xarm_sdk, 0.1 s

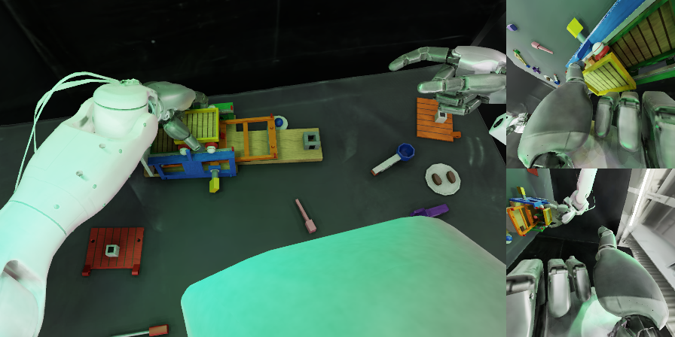R 478 -246 312, -6 99 -13, -83 2 56, 82, tips -59 -49 200, -58 -147 200, -25 -78 97, -5 -81 92, 14 -86 82. L 578 108 113, -8 -21 -98, 99 -16 -4, 84, tips -59 49 198, -60 147 197, -27 76 99, -5 78 94, 13 84 84. Camera 159 60 799, 41 -7 -91, -17 -98 0
right.set_servo_cartesian([477.6, -246.3, 312.3, 103.5, 55.1, -165.2])
right.set_gripper_position(730)
right.move_thumb(-58.9, -49.1, 200.1)
right.move_index(-58.1, -147.2, 200.5)
right.move_middle(-25.2, -78.0, 96.9)
right.move_ring(-4.7, -80.9, 91.5)
right.move_little(13.6, -86.3, 81.7)
left.set_servo_cartesian([577.6, 107.7, 112.6, -177.4, 12.5, 81.1])
left.set_gripper_position(753)
left.move_thumb(-59.3, 48.6, 197.7)
left.move_index(-60.1, 147.5, 197.5)
left.move_middle(-26.5, 76.1, 98.6)
left.move_ring(-5.5, 78.4, 94.0)
left.move_little(12.8, 84.2, 83.9)

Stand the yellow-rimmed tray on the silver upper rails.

right.set_servo_cartesian([477.7, -246.4, 312.3, 103.6, 55.1, -165.2])
right.set_gripper_position(745)
right.move_thumb(-58.9, -49.2, 200.1)
right.move_index(-57.8, -146.5, 200.6)
right.move_middle(-25.2, -78.1, 96.8)
left.set_servo_cartesian([577.3, 108.2, 112.3, -177.5, 12.5, 81.1])
left.set_gripper_position(774)
left.move_thumb(-59.2, 48.8, 197.7)
left.move_index(-60.0, 147.3, 197.5)
left.move_little(12.8, 84.3, 83.8)
